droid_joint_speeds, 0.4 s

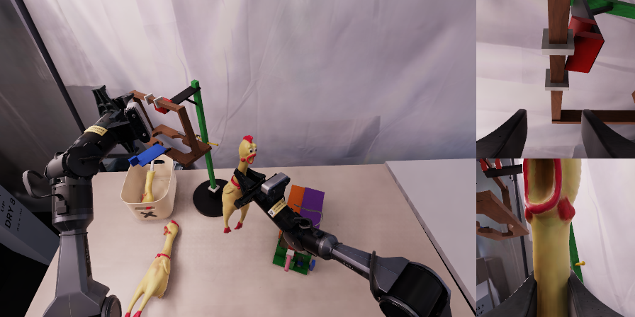R joints 39 99 -62 -1 -47 12, 397 36 371, 74 62 25, 67 -72 -18, 19. L joints 8 93 -113 -34 40 108, 454 294 557, 98 -18 -9, -12 -17 -98, 46. Camera -63 51 894, 70 -1 -71, -3 -100 -2

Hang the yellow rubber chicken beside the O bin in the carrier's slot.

[0.00, 0.00, 0.00, 0.00, 0.00, 0.00, 1.00, -0.07, 0.23, -0.28, 0.14, 0.02, -0.15, 0.64]
